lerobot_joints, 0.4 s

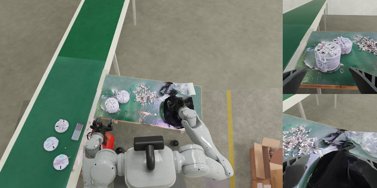R joints -102 -47 89 -129 60 47 -27, 450 -227 169, 80 15 -58, 16 -99 -3, 79. L joints 137 -71 -113 -136 -23 26 -13, 347 276 153, 89 -16 -43, -17 -98 0, 69. Camera -105 27 1299, 49 -1 -87, -5 -100 -2
{"right_j1.pos": -102.3, "right_j2.pos": -47.1, "right_j3.pos": 88.5, "right_j4.pos": -129.4, "right_j5.pos": 60.2, "right_j6.pos": 46.8, "right_j7.pos": -27.0, "right_grip.pos": 100, "left_j1.pos": 137.2, "left_j2.pos": -71.5, "left_j3.pos": -112.7, "left_j4.pos": -136.2, "left_j5.pos": -22.9, "left_j6.pos": 26.3, "left_j7.pos": -13.3, "left_grip.pos": 87}

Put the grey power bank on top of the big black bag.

{"right_j1.pos": -116.2, "right_j2.pos": -37.5, "right_j3.pos": 104.5, "right_j4.pos": -129.7, "right_j5.pos": 65.8, "right_j6.pos": 41.1, "right_j7.pos": -18.7, "right_grip.pos": 100, "left_j1.pos": 137.2, "left_j2.pos": -64.8, "left_j3.pos": -124.8, "left_j4.pos": -131.1, "left_j5.pos": -29.0, "left_j6.pos": 34.0, "left_j7.pos": -20.8, "left_grip.pos": 86}
